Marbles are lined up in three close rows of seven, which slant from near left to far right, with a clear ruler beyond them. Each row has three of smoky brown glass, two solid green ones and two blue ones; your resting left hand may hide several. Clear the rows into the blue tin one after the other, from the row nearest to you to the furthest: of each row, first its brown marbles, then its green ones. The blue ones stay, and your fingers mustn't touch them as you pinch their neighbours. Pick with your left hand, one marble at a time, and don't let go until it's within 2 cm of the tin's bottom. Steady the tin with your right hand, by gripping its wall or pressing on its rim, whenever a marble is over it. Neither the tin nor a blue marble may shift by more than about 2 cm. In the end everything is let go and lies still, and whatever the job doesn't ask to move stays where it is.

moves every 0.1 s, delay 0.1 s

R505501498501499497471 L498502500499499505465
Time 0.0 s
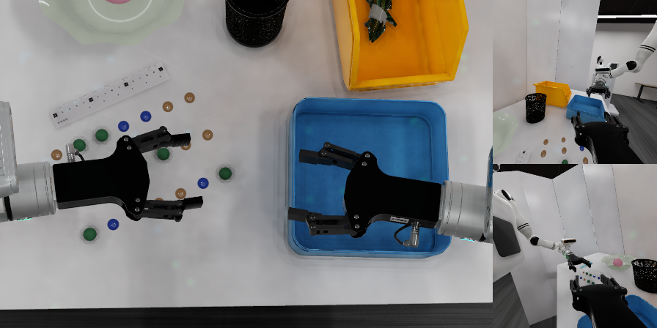C578 R519675282403515519521518596063e572636232 L491679287596520517520487403062e429637230

R510502496501497493471 L497505499497499510465
R516503491501496491482 L497508497497499514478
R521504489502496489500 L496510498496499516495
R528507487502496488500 L496512498496498518500e496502483
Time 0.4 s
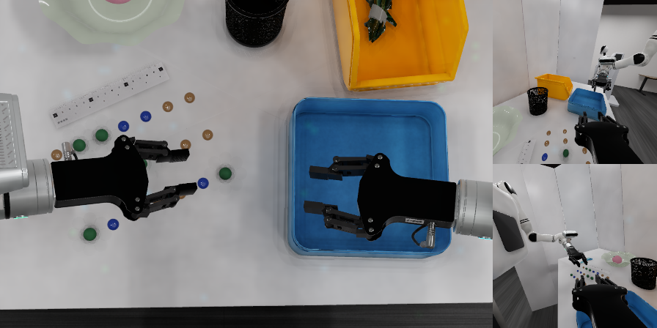C578 R525676279405527515519513597035e574636230 L490682287590539517524486404028e431639224

R532508485502495487500e521498488 L495514498496498520500e491501485
R535510484502495486500e525496486 L492516499496498521500
R537510486503496485500 L492518500495498522500
R534512487502495485500 L495516499495498523500
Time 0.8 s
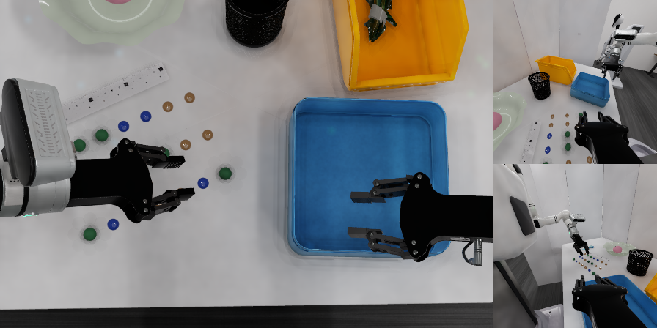C578 R538679273411545509514507599035e581635225 L487689286573566516532487406028e429639222

R530513487502495485500 L497514499495499523500e491495514
R527513489502495486500e517495488 L498512500495499522500e488493522
R523513489501495486500e517495487 L493511503497499523500
R520512493502496487500 L495509502496500522500
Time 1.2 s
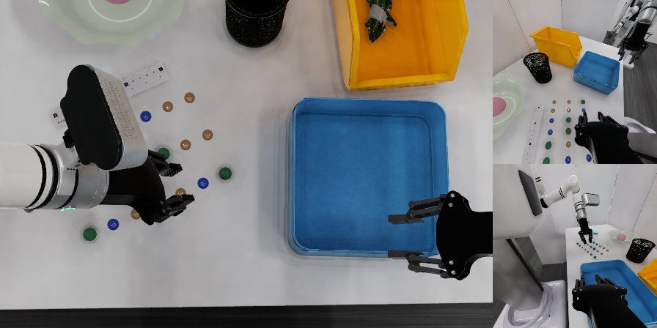C578 R547684268421561503507503600035e585634222 L487694285551585512539490408028e429637228

R515511495502496488500 L499507501496500521500e509488537
R509510497502497490500 L500506501496500519500e508485537
R505508498502497492500e505498493 L497505502497500518500
R502505498500499496500e508497493 L497504502497500515500
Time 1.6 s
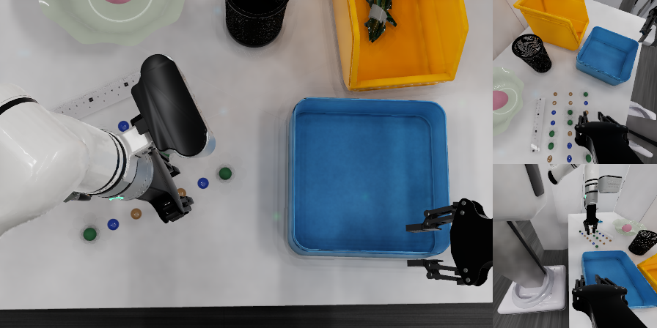C578 R552688267431573501501500600035e588633220 L486697285524597507543496410028e434633241

R503501500 L501502500497500512500e513484527
L501501501499500507500e504488518
L499499503
L498500501
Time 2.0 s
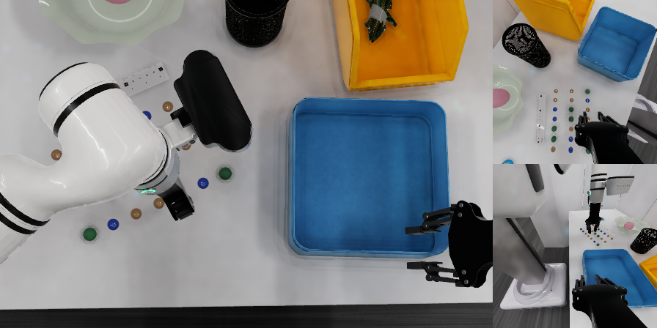C578 R553689266433574501501500600035e589633218 L486698285510599504543500410028e438629249

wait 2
R500509499 L499508501
R500518498 L500517502
R499525498 L500518501
R499528499 L501516499500501500500e492495505
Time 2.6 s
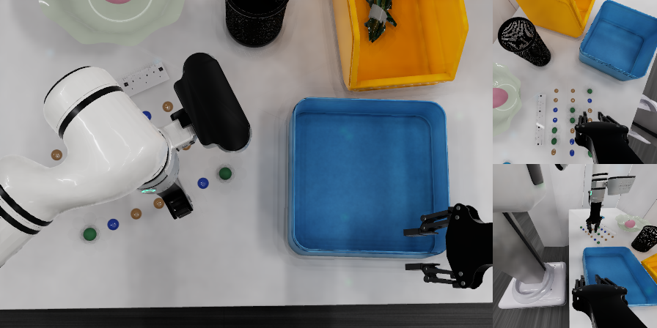C578 R553695266433574501501500600035e588633218 L485703286509599505543500410028e438629249

R499522499 L501509499e490492509
R498515500 L498502502
R498507501 L499500502
R499502501
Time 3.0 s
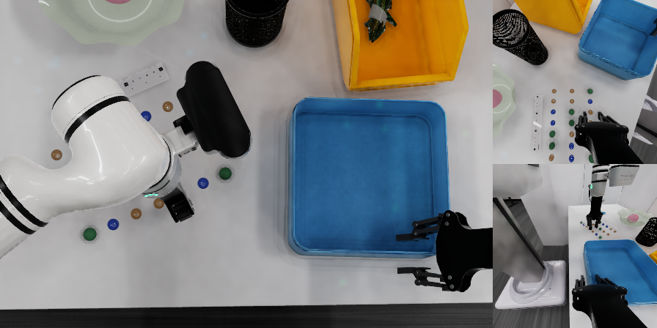C578 R553702266433574501502500600035e588634218 L485705286509599505543500409028e436627250

R499500501
hold
hold
R499500500501500500465 L501509500
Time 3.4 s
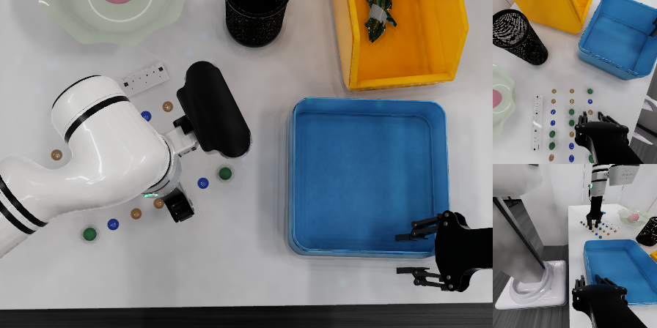C578 R553702266433574501502500600035e587634218 L485705286509599505543500409028e436628250

R499500500500500500465 L501517500
R499501499500501500479 L501515499
L501510499e496495505
L501505500e496494507
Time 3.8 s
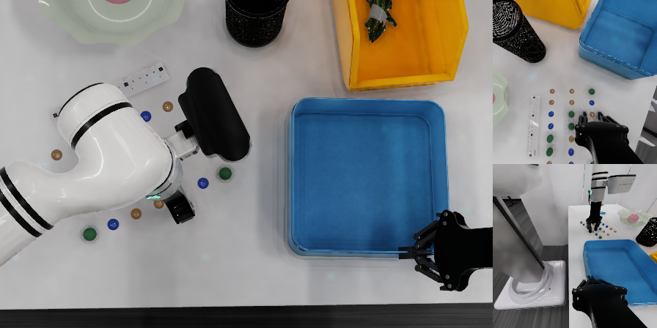C578 R553702266433574501502499600003e587634218 L486711286509599504543500410028e436628250

L499500503
hold
hold
hold
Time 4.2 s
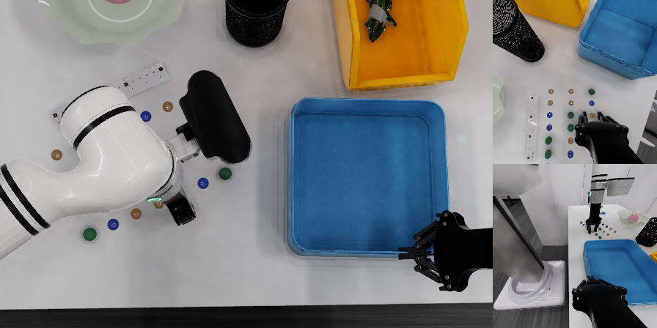C578 R553702266433574502502499600003e587634218 L486712286509599504543500410028e435627251

hold
hold
L500500500500500500480
L500500500499500500480
L500499500499500500489
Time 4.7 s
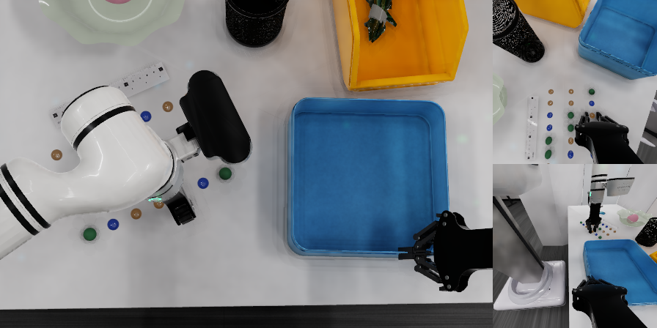C578 R553702266433574502502499600003e587634218 L486712286509600504543500410013e435627251

L500497500
L504486501502501498500e490491508
L509476503503502496500e486489510
L524468510504503495490
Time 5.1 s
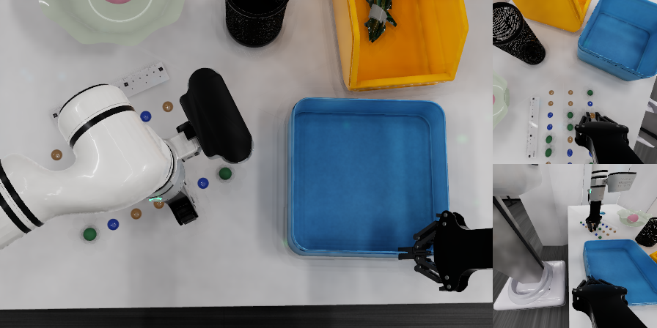C578 R553702266433574502502499600003e587634218 L487708286511599505542500409013e434625253

L538464514505503494490
L554468517506505493490
L559475517506504493490
L563485518506504492490
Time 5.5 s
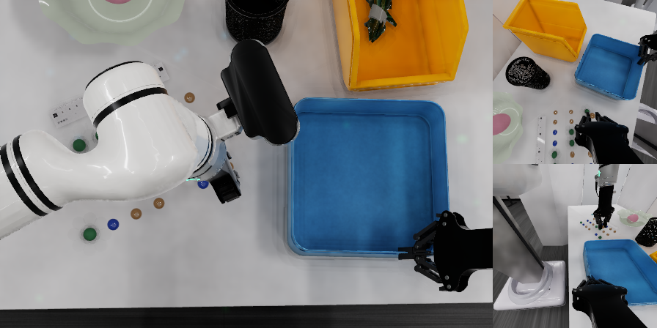C578 R553702266433574502502499600003e587634218 L507694293522597513538504407013e442620259

L564494519506505492490e534485511
L560510517506505492490e533489506
L557521516506504492490
L539533508505504493490
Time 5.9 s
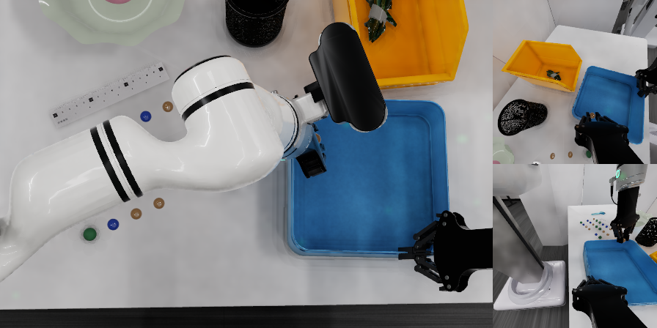C578 R553702266433574502502499600003e587634218 L531697301534592520533509406013e454617260

L527536503505504493490
L510532500503502495490e504505495
L505521499503502495490
L502510500502501497490
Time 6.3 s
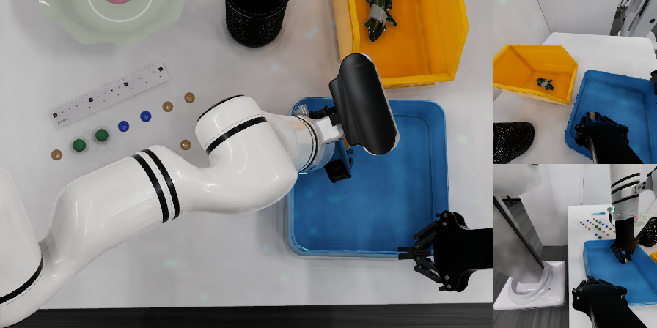C578 R553702266433574502502499600003e587634218 L539709302543587524529512405013e459619257

L499504499
hold
hold
hold
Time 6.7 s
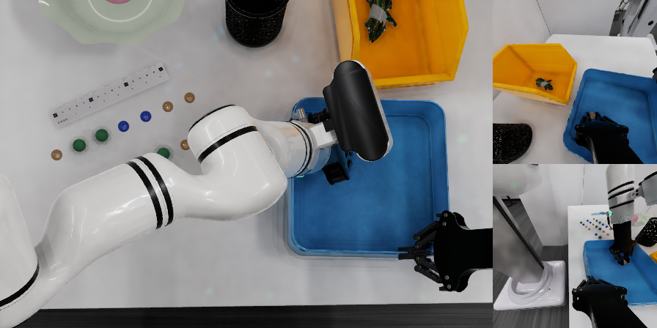C578 R553702266433574502502499600003e587634218 L538710302544587525529512405013e458620257

hold
L499500500499500500515
L500499500499500500515
L498487500499499502512
L496475499497498504500
L482463497497498505500e482475523
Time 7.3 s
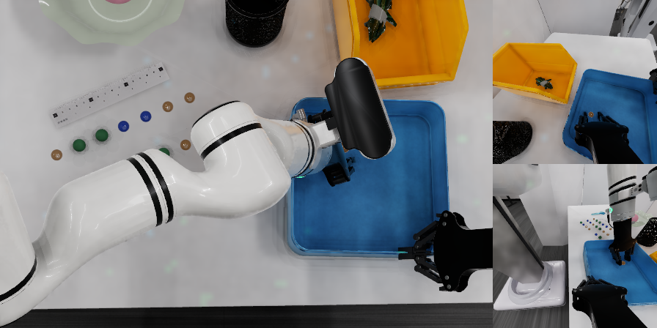C578 R553702266433574502502499600003e587634218 L538707301541588523530510405027e457618258

L468456492496498506500e469471526
L448467491495498508500
L440478488495496508500
L435493484494495509500
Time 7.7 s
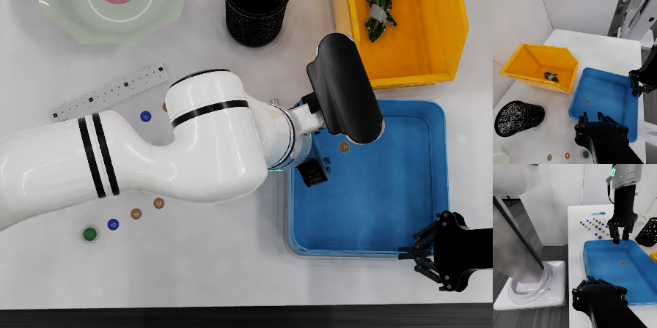C578 R553702266433574502502499600003e587634218 L521691295532593518534506406027e444609266

L435501482494496509500
L435510481493496509500
L437515480493496508500e465508486
L442522482494496507500e469513482
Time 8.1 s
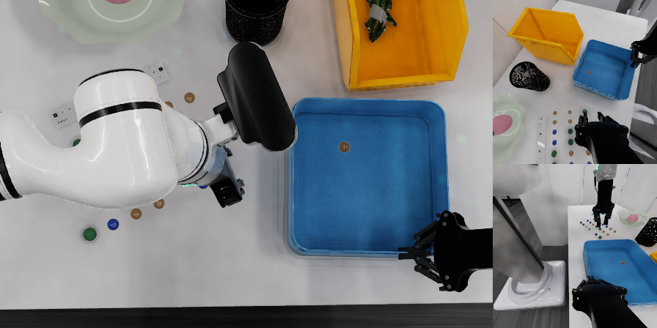C578 R553702266433574502502499600003e587634218 L498693289520597511538503407027e431609265

L448526483495496506500
L465526488495497506500
L480524493496498505500
L495512497
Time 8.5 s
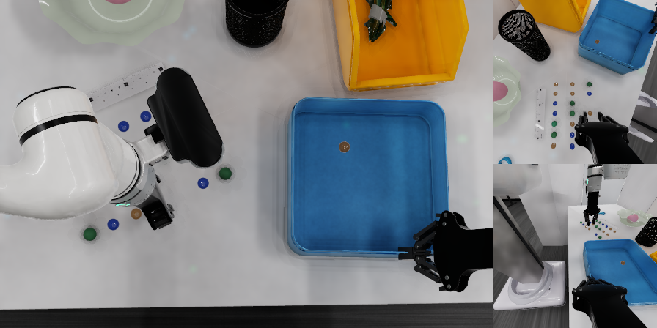C578 R553702266433574502502499600003e587634218 L479703284510599505542501409027e422613260

L499503498
hold
hold
L501509500
L502517500
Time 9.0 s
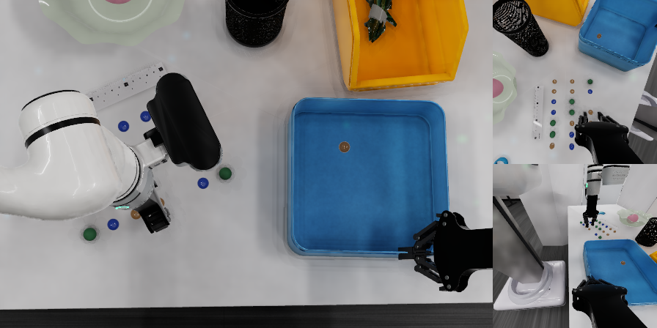C578 R553702266433574502502499600003e587634218 L479707283509599505543500410027e423614259

L501515497
L501510498
L500505499
hold
